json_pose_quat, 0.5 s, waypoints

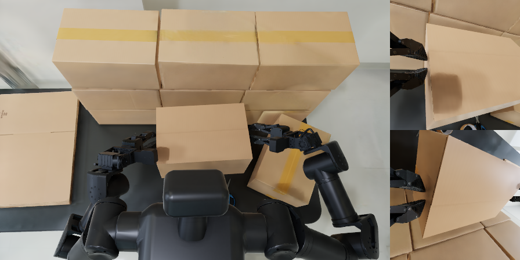R 385 -232 373, 36 67 -65, 85 5 53, 18. L 353 148 374, 54 -44 -72, -82 -6 -57, 18. Camera -10 5 1444, 35 -2 -94, 0 -100 2
{"right": {"position": [0.385, -0.232, 0.373], "rotation": [0.063, -0.549, -0.723, -0.415], "gripper": 0.018}, "left": {"position": [0.353, 0.148, 0.374], "rotation": [0.053, -0.629, 0.682, -0.369], "gripper": 0.018}}

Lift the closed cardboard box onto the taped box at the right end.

{"right": {"position": [0.379, -0.240, 0.380], "rotation": [0.063, -0.547, -0.721, -0.421]}, "left": {"position": [0.355, 0.126, 0.378], "rotation": [0.040, -0.618, 0.688, -0.377]}}
